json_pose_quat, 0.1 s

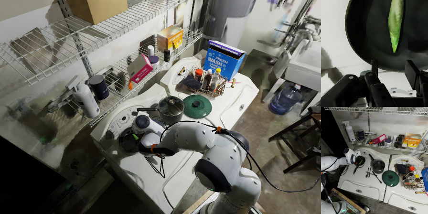R 645 108 96, 44 -3 -90, 6 100 -1, 37. Camera 92 306 1056, 51 -36 -78, -58 -81 0
{"arm": {"position": [0.645, 0.108, 0.096], "rotation": [0.227, 0.028, 0.973, -0.010], "gripper": 0.037}}

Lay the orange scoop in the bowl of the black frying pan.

{"arm": {"position": [0.666, 0.088, 0.168], "rotation": [0.229, 0.079, 0.970, -0.023]}}
